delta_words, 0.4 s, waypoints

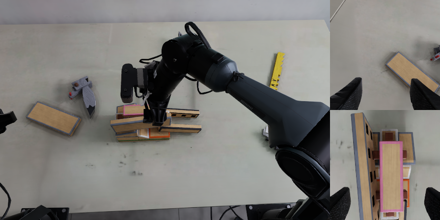R -32 547 282, -33 94 0, -4 -1 100, 80. L -387 492 214, -25 72 65, 93 1 36, 55. Camera 717, 2 90 44, 100 -2 0

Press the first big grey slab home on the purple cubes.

R left 3 down 21 near 4 tipnear 1 tipright 1 open 2 L right 1 tipaway 0 open 1
